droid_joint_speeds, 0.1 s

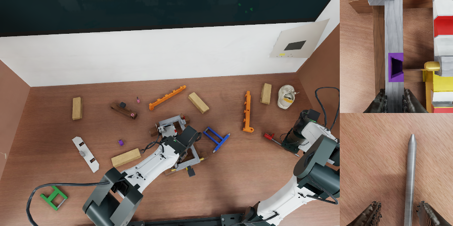R joints -39 118 76 -37 13 94, 295 -539 30, 0 -31 -95, -72 66 -21, 33. L joints -45 106 70 -41 -23 -58, 315 32 84, 42 12 -90, 27 -96 -1, 14. Camera 57 43 865, 48 -3 -88, -7 -100 -1

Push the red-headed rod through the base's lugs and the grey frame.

[-0.01, 0.10, 0.05, -0.02, 0.00, 0.01, 0.63, -0.01, 0.01, 0.00, -0.01, -0.01, 0.00, 1.00]
